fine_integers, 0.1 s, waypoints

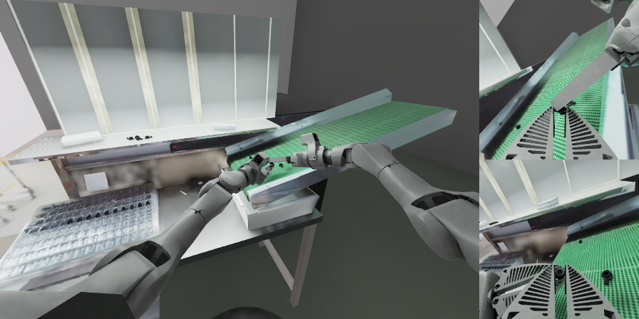R 546 -114 297, 62 69 -37, 61 -72 -32, 18. L 545 -97 278, 83 -53 -20, -56 -71 -43, 19. Base. Camera -238 28 695, 89 2 -45, 1 -100 -1
54601,-11401,29706,-21163,-5212,-12262,1823,54500,-9668,27768,20748,-11605,19367,1933,0,0,0

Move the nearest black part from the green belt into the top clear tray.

54536,-11396,29639,-21324,-5102,-12210,2662,54469,-9659,27735,20823,-11545,19373,1475,-5,-50,-3
